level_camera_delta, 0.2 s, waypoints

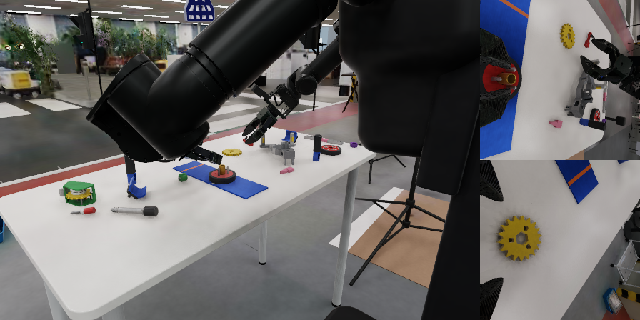R 6 363 1207, -69 72 -6, -11 -2 99, 95. L -75 325 906, 50 52 69, 82 -2 -58, 29. Camera 403, 0 34 94, 100 0 0

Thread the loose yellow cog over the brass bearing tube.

R494505499499501501500 L500500500500500500501
